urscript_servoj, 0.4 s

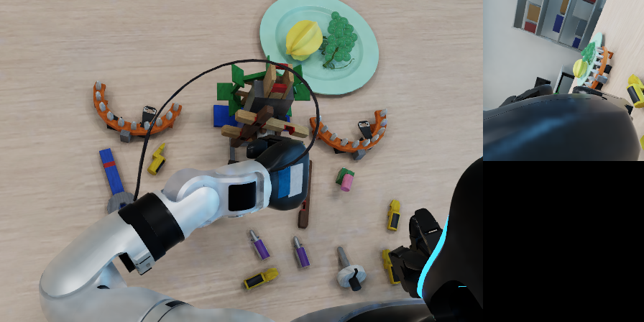R joints 19 -26 -9 -34 109 18 -60, 200 -187 112, 99 14 5, 9 -32 -94, 24, tips -34 69 133, -34 99 125, -59 42 53. L joints -46 50 -41 -22 78 -27 -15, 260 64 121, 37 28 -89, 1 -95 -30, 20, tips 24 70 118, 25 97 120, 54 44 49. Camera 6 210 728, 41 -20 -89, -6 -98 19
servoj([0.3314, -0.4573, -0.1562, -0.5980, 1.9083, 0.3214, -1.0471]) # right
rq_move(191) # right
set_thumb([-0.034, 0.069, 0.133]) # right
set_index([-0.034, 0.099, 0.125]) # right
set_middle([-0.059, 0.042, 0.053]) # right
servoj([-0.8007, 0.8705, -0.7156, -0.3832, 1.3635, -0.4729, -0.2599]) # left
rq_move(202) # left
set_thumb([0.024, 0.070, 0.118]) # left
set_index([0.025, 0.097, 0.120]) # left
set_middle([0.054, 0.044, 0.049]) # left

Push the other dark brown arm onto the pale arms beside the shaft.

servoj([0.3153, -0.5965, -0.1946, -0.4647, 1.8993, 0.5005, -0.8179]) # right
rq_move(195) # right
set_thumb([-0.033, 0.070, 0.132]) # right
set_index([-0.034, 0.098, 0.125]) # right
servoj([-0.6355, 1.1501, -0.5935, -0.3709, 1.3541, -0.4643, 0.0623]) # left
rq_move(184) # left
set_index([0.024, 0.097, 0.120]) # left
